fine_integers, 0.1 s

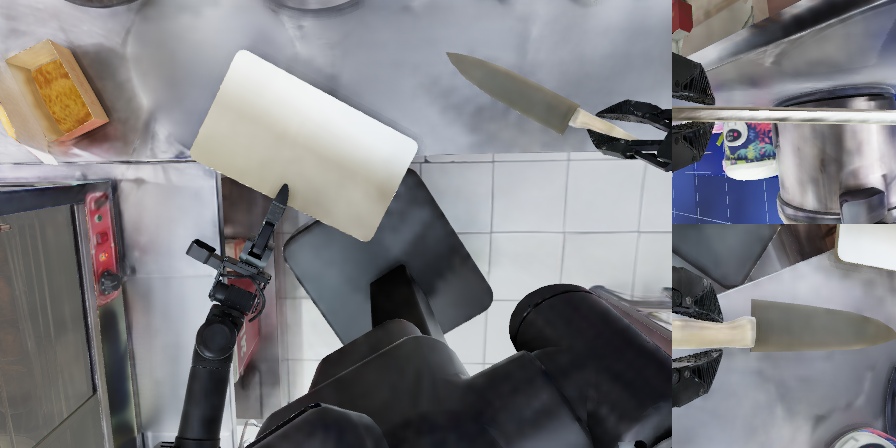R 70 -528 137, 48 28 -83, 50 -87 0, 26. L 279 2 70, 51 -86 -9, -6 -14 99, 14. Camera 249 -161 868, -10 14 -98, -55 -83 -6
7011,-52774,13709,-27738,-7414,-8465,2594,27914,162,6988,16508,3435,5028,1417

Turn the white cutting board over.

7008,-52774,13707,-27750,-7420,-8463,0,27869,-2312,8276,16137,6085,6152,0
